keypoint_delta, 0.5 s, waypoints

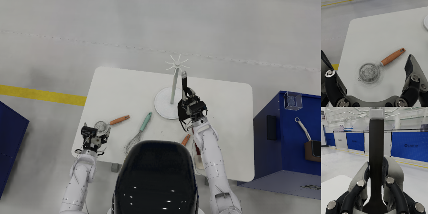R 119 978 524, -40 -39 83, 90 -2 43, 21. L -306 1122 403, 15 18 97, 97 14 -18, 115. Camera 1292, 0 91 41, 100 0 0

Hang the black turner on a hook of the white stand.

R489512518521486503484487485
